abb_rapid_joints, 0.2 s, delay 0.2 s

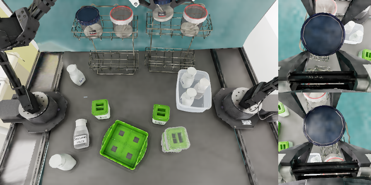R joints -42 -3 -21 15 84 -30, 244 -120 402, 13 54 -83, 98 -19 3, 55. L joints 33 20 -44 -20 73 28, 248 -48 392, 6 -71 -70, -100 -7 -2, 57. Camera -258 -1 701, 45 0 -89, -2 -100 -1
T_ROB_R: MoveAbsJ [-42.1,-3.4,-20.5,15.1,84.1,-29.6], vmax, fine, tool0;
T_ROB_R: g_MoveTo 55.0;
T_ROB_L: MoveAbsJ [32.7,19.6,-43.9,-19.8,73.5,28.1], vmax, fine, tool0;
T_ROB_L: g_MoveTo 56.9;

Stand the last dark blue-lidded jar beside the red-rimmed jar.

T_ROB_R: MoveAbsJ [-44.0,-1.3,-21.0,17.4,84.8,-31.5], vmax, fine, tool0;
T_ROB_R: g_MoveTo 52.6;
T_ROB_L: MoveAbsJ [33.6,22.0,-47.2,-21.7,74.7,29.2], vmax, fine, tool0;
T_ROB_L: g_MoveTo 53.2;
